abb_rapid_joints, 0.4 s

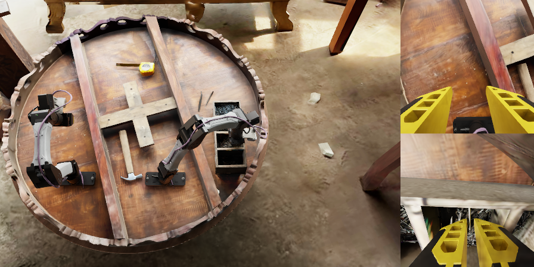R joints -63 118 94 -67 2 19, 173 -573 80, -4 -1 -100, -99 -15 4, 10. L joints 9 58 63 -69 4 9, 224 249 221, 45 0 -89, -1 -100 0, 49. Camera -576 -398 1670, 45 0 -89, 0 -100 0
T_ROB_R: MoveAbsJ [-62.7,118.0,94.4,-67.2,2.4,18.8], vmax, fine, tool0;
T_ROB_R: g_MoveTo 9.9;
T_ROB_L: MoveAbsJ [9.2,58.1,63.3,-68.8,4.2,8.8], vmax, fine, tool0;
T_ROB_L: g_MoveTo 49.3;

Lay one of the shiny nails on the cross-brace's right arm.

T_ROB_R: MoveAbsJ [-62.5,119.3,94.8,-67.2,1.7,19.4], vmax, fine, tool0;
T_ROB_R: g_MoveTo 0.0;
T_ROB_L: g_MoveTo 49.6;
